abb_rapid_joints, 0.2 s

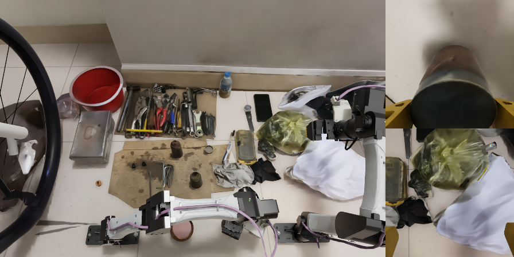R joints -12 78 97 -83 -7 -12, 281 -401 304, 45 3 -89, 3 -100 -2, 94. L joints -85 136 127 -81 0 29, 35 -97 89, -1 1 -100, -91 42 1, 68. Camera -104 44 994, 51 1 -86, -1 -100 -1
T_ROB_R: MoveAbsJ [-12.1,78.4,96.9,-82.6,-6.9,-12.0], vmax, fine, tool0;
T_ROB_R: g_MoveTo 94.4;
T_ROB_L: MoveAbsJ [-85.4,136.1,126.9,-81.5,0.4,29.3], vmax, fine, tool0;
T_ROB_L: g_MoveTo 68.0;

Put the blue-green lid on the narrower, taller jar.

T_ROB_L: MoveAbsJ [-85.4,137.0,126.0,-80.7,-0.5,68.0], vmax, fine, tool0;
T_ROB_L: g_MoveTo 64.4;
